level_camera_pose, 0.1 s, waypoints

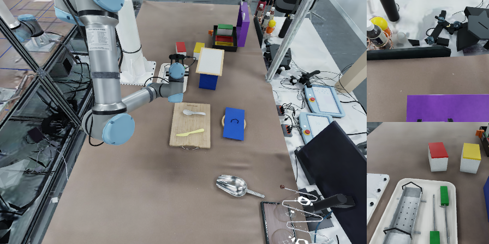R -33 818 928, -2 71 70, 100 1 2, 45. L 491 687 1692, 34 94 -4, -12 0 -99, 35. Camera 994, 1 82 57, 100 -1 0
R492705482498571570600501502045 L623672673534594496488500401035

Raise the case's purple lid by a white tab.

R492704482498571570600500502045 L627672673527596496488500401000
